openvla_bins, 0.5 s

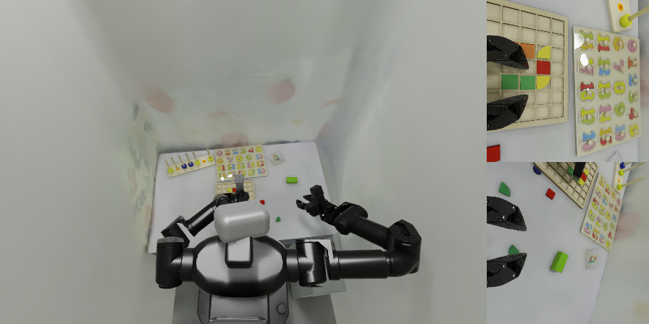R 306 197 1385, -32 -14 94, 87 -44 23, 36. L -20 186 1512, -3 -1 100, 100 -7 3, 42. Camera 1444, -1 -49 -87

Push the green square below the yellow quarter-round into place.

128 128 128 128 128 128 102 113 124 72 127 127 129 243
